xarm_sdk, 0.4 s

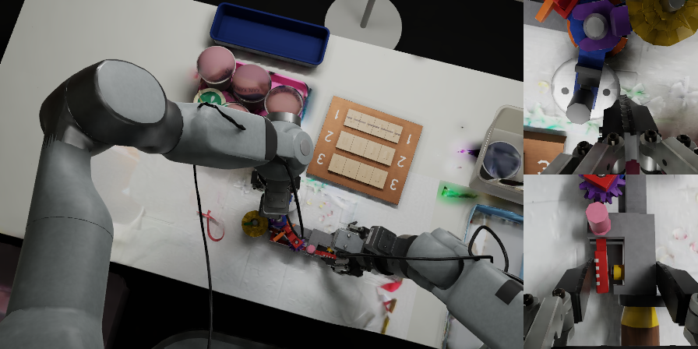R 319 -53 18, 5 49 -87, 100 -10 0, 52. L 400 85 31, 1 1 -100, -16 99 1, 0. Camera 142 42 1317, 22 6 -97, 26 -97 0
right.set_servo_cartesian([319.1, -52.8, 18.4, 179.8, -29.7, 84.5])
right.set_gripper_position(438)
left.set_servo_cartesian([400.3, 84.8, 31.3, 179.6, 0.6, -170.8])
left.set_gripper_position(0)

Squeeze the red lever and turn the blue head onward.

right.set_servo_cartesian([321.1, -52.7, 18.4, 179.6, -29.8, 84.4])
right.set_gripper_position(442)
left.set_servo_cartesian([402.6, 67.2, 31.0, 180.1, 0.3, -170.4])
